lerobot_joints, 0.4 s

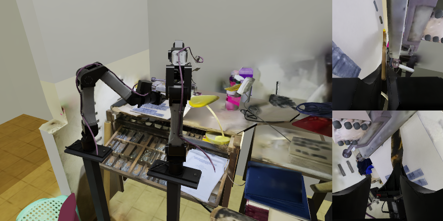R joints 18 89 94 -50 5 64, 395 -89 281, 70 13 -70, -50 -61 -61, 50. L joints -37 96 45 35 -23 -97, 405 -35 165, 94 -22 -26, 25 -6 97, 6. Camera -669 -429 683, 83 30 -47, 34 -94 0
{"right_j1.pos": 17.6, "right_j2.pos": 89.2, "right_j3.pos": 94.5, "right_j4.pos": -49.8, "right_j5.pos": 4.8, "right_j6.pos": 63.9, "right_grip.pos": 58, "left_j1.pos": -37.0, "left_j2.pos": 95.7, "left_j3.pos": 44.7, "left_j4.pos": 34.5, "left_j5.pos": -23.3, "left_j6.pos": -96.8, "left_grip.pos": 7}

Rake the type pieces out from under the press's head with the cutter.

{"right_j1.pos": 17.6, "right_j2.pos": 89.2, "right_j3.pos": 94.5, "right_j4.pos": -49.8, "right_j5.pos": 4.8, "right_j6.pos": 63.9, "right_grip.pos": 57, "left_j1.pos": -36.1, "left_j2.pos": 96.0, "left_j3.pos": 44.7, "left_j4.pos": 35.5, "left_j5.pos": -23.1, "left_j6.pos": -95.4, "left_grip.pos": 0}
